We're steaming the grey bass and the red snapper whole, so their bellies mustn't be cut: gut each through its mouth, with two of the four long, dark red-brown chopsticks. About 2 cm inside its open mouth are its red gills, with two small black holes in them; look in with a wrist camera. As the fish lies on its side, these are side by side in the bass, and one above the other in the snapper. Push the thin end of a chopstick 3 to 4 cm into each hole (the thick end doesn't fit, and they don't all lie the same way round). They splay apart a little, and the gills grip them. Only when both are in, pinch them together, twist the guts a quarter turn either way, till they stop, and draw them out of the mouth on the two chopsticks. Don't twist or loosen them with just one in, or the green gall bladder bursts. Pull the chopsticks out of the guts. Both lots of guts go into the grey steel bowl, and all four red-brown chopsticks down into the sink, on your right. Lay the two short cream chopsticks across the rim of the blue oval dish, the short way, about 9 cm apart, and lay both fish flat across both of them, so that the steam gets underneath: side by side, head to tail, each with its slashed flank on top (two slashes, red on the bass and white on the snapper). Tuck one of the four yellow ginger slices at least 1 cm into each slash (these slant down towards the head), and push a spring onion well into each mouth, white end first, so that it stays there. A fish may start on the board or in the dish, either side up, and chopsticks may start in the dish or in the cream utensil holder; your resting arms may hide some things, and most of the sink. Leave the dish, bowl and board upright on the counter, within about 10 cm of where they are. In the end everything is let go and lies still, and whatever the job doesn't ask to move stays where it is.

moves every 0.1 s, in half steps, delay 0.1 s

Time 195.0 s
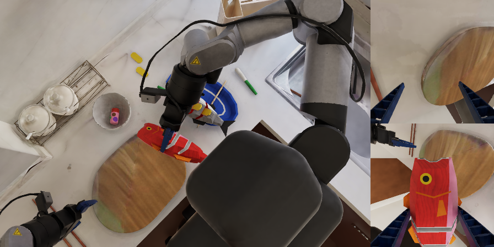C578 R489709281470571437529570565077e570641338 L417750229525595521565468569096e428651168

L410488493490502540500e499472504
L417482498495500536500e502474501
L426478499498500533500e503478500
L438476503498502529500e503482500
L452478507500502523500e502486501
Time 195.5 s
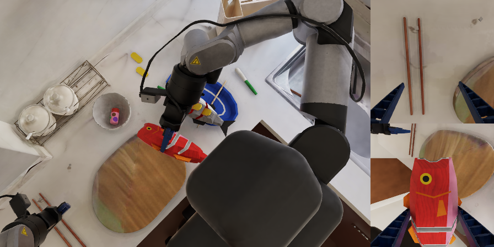C578 R489709281470571437529570565077e570641338 L396747226493599514571495571096e428645169

L466482509501500516500e502490501
L481488506500500510500e500494503
L494494505e500496500
L501498506
L501498506
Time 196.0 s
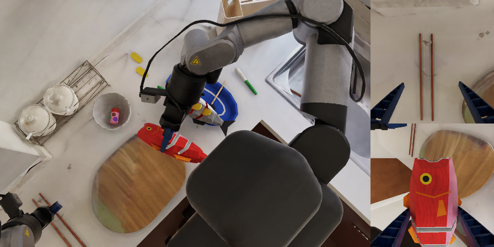C578 R489709281470571437529570565077e570641338 L391745227485598514571501571096e428644169

L501498506
L501498506
L501498506
L501498506
L501498506
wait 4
L496538502e494522511
L497614500500502500500e487566528
L504636491e488578529
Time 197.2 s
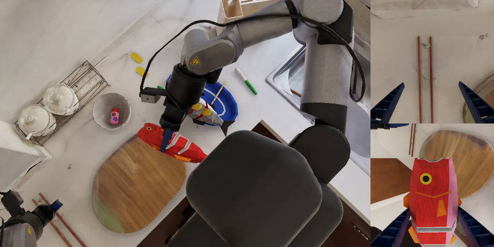C578 R489709281470571437529570565077e570641338 L390754229484597516572501570096e428647170

L511578486e495544514
L502520491
L497500498
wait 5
L498502499
L498504499
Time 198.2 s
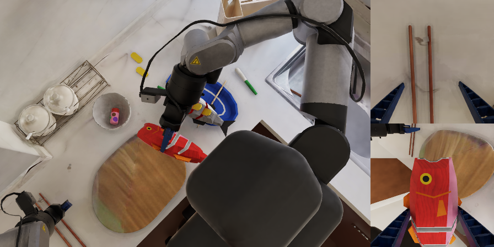C578 R489709281470571437529570565077e570641338 L392764227485598515572500570096e426655173

L500506500
L502508501
L502508501
L501508498
L501508498
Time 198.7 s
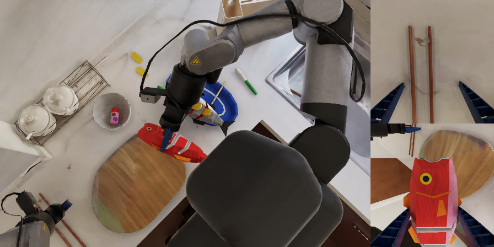C578 R489709281470571437529570565077e570641338 L391765227485598515571500570096e426655174

L500500500
L500500500
hold
hold
hold
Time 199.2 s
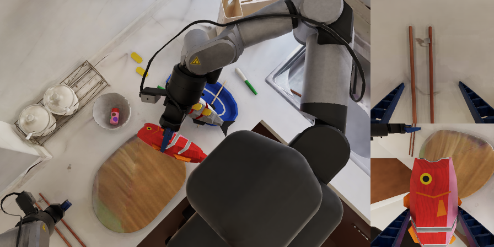C578 R489709281470571437529570565077e570641338 L391765227485598515571500570097e426655174

L500498500
L500498500500500500494
L500498500502500501494
L500498500502500501488
L503500500500500500488
L503502500498500499488
L503502500498500499488
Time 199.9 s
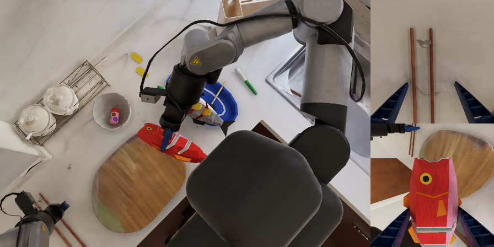C578 R489709281470571437529570565077e570641338 L391764227484598515571501570080e426655173

L502500501500500500488
L502500501500500500488
L502500501500500500488
L502500501501500498488
L502500501501500498488
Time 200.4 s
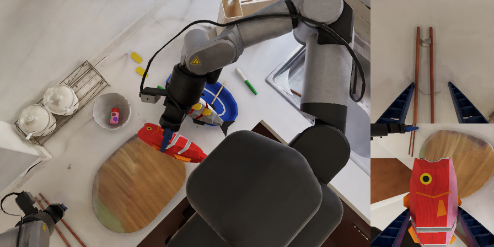C578 R489709281470571437529570565077e570641338 L391765227485598515571500570056e426655174

L500500500500500500488
L502500501500500500488
L502500501500500500488
L502500501500500500488
L502500501500500500488
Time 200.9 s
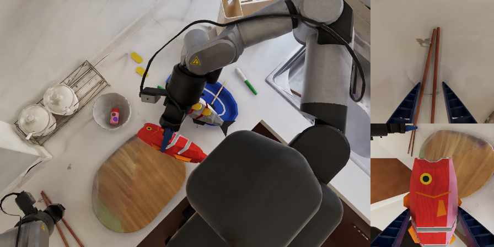C578 R489709281470571437529570565077e570641338 L391764227485598515571500570036e426655174

L503500502500500500488
L503500502500500500488
L504500501500502500488
L504500501500502500489
L502500501500500500491
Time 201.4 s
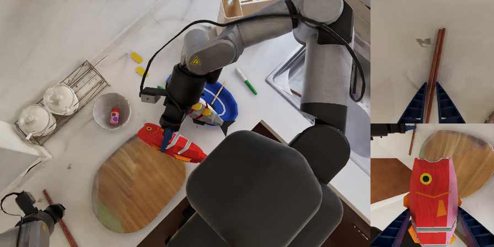C578 R489709281470571437529570565077e570641338 L391765227485598515571501570014e426655174

L500500500501500498493
L502500501500500500495
L500500500500500500495
L504456501500502500504
L502410501
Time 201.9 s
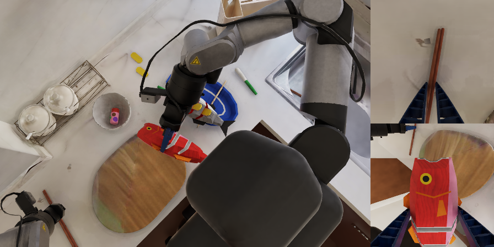C578 R489709281470571437529570565077e570641338 L392762226486598514571501570013e427654173

L494430508
L497476508
L504500501
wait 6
L502518501
L502538501
